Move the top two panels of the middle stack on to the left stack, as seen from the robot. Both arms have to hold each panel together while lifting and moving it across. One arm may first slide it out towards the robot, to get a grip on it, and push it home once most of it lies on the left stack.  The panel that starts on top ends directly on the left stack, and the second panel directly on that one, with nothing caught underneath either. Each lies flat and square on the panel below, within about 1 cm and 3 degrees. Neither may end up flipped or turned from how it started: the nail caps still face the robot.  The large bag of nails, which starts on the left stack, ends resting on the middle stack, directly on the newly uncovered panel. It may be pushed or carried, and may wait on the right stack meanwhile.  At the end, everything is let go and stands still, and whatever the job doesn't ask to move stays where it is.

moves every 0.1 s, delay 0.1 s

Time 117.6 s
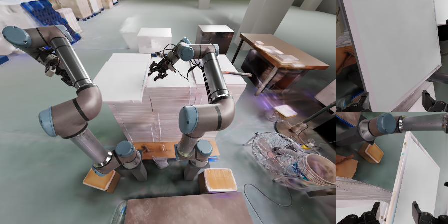C549 R471617431426565483439424477056 L369614399561578483575437481088

R519498515504503497500 L519499487501496509500
R519498515504503497500 L519499487501496510500
R520498515504503497500 L520499487501496510500
R520497515504503497500 L520499487501496510500
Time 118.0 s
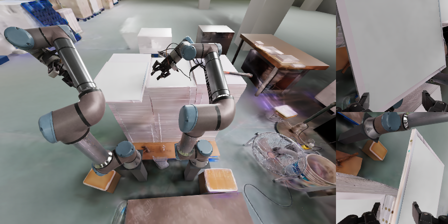C549 R476617434427567486437426477056 L374614395555582486580443483088

R520497515505502497500 L520499487501497509500
R520497515505502497500 L520498488502497509500
R519497514505502498500 L520498488502497509500
R519497515504502498500 L520498488502497509500
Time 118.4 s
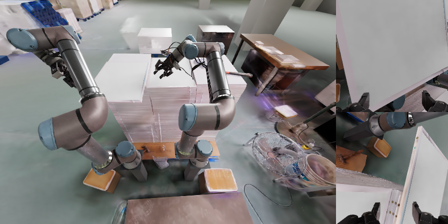C549 R481617438429569490434429476056 L379614392549586488585450485088

R519498515504503498500 L520499488501497509500
R519498515504503497500 L519499487501496509500
R520498515504503497500 L519499487501496509500
R520498515504503497500 L519499487501496509500
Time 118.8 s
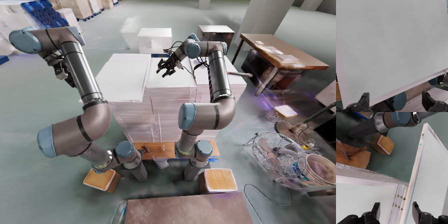C549 R486617441430571494432431475056 L384613389542590490589457487088

R520498516504503497500 L520499487501496510500
R519498515504502497500 L519499488501497509500
R519498516504502497460 L519499488501497509500
R519498516504502497460 L519499488501497509500
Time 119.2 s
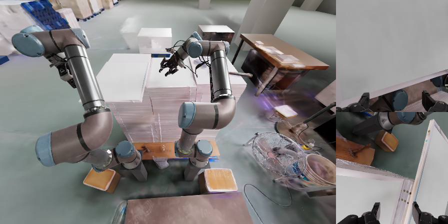C549 R490616445432573498430433474056 L388613386535593492593464489088

R519498516504503497460 L520499488501497509500
R520498516504503497490 L520499487501496510500
R520498516504503497460 L520500487501496510500
R519498515504503498473 L519500488501496510500
